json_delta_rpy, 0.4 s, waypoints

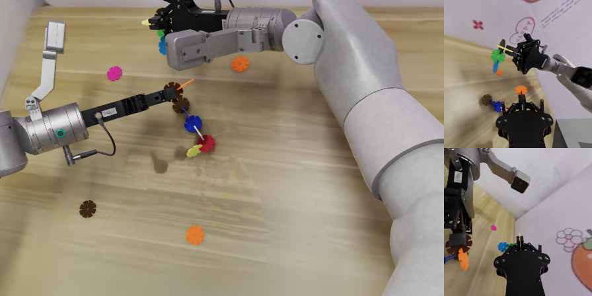R 540 51 162, 24 96 -15, 64 -4 77, 1. L 434 33 124, 45 -82 -36, -34 -53 78, 1. Camera 142 -219 713, 32 25 -92, 8 -97 -23

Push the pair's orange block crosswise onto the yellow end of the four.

{"right": {"position": {"x": -14.1, "y": 52.6, "z": -21.0}, "rotation": {"roll": 1.1, "pitch": -6.4, "yaw": 1.1}, "grip": 0.00}, "left": {"position": {"x": 3.3, "y": 81.6, "z": 18.1}, "rotation": {"roll": -9.9, "pitch": 19.0, "yaw": 14.8}, "grip": 0.00}}
